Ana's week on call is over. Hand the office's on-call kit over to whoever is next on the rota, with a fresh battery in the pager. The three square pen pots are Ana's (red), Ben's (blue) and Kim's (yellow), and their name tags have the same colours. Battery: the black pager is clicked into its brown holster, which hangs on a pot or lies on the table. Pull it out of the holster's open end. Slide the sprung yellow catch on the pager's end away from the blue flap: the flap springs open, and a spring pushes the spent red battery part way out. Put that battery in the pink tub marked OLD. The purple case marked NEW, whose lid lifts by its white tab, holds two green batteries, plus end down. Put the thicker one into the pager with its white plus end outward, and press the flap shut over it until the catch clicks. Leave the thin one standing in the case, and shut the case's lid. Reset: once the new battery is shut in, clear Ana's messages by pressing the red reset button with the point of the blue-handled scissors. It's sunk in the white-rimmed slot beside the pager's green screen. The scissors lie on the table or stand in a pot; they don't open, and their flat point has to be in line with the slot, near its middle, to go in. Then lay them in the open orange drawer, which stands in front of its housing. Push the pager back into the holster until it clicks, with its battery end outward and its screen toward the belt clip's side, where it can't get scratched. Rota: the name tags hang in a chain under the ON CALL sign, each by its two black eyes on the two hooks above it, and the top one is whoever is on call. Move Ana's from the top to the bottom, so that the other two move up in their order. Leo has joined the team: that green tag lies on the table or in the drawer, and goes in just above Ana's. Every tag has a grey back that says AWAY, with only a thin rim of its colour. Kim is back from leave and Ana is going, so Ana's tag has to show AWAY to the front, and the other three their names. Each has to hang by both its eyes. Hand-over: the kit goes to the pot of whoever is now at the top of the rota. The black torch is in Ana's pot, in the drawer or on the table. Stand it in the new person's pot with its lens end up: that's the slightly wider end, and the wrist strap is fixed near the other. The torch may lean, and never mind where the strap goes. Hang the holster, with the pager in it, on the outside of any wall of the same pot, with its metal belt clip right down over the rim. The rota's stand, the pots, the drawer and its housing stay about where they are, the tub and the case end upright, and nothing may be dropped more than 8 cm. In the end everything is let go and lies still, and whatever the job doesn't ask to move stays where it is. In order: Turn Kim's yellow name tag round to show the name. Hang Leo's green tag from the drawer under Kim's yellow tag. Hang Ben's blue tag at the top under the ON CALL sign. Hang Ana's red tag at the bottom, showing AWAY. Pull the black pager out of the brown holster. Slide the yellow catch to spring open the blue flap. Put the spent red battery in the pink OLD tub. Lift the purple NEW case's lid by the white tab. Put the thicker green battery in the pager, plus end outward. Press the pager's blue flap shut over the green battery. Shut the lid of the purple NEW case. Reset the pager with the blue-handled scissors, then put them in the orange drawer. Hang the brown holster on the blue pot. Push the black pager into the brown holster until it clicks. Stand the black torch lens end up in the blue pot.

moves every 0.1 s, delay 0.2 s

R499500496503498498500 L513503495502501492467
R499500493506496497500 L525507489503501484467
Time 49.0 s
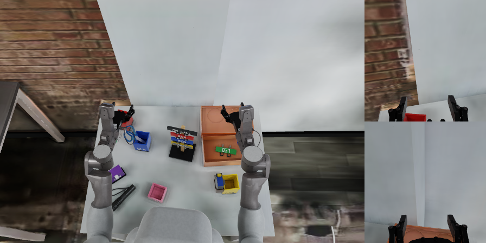C563 R554738390485524596599500516070e566768259 L441742392515526595599500485070e429769259

R500503488508494495500 L535516477502503477479
R500504485510493494500 L539519468502504472495e527505451
R500505484511493493500 L536524461499504471500e518501444
R500506484511493493500 L533527457497505474500
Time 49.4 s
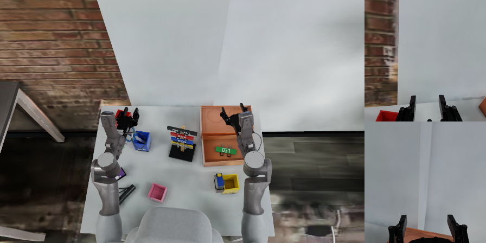C563 R552737386477509597596490524070e571768251 L456746382527513595591466479039e439771245

R501507484510493493500 L531525456496506475500
R501508484510493493500 L531526456495506474500
R500507485510493493500 L530526457493505475500e500486451
R500507485510493493500 L531527457491505475500e492484454
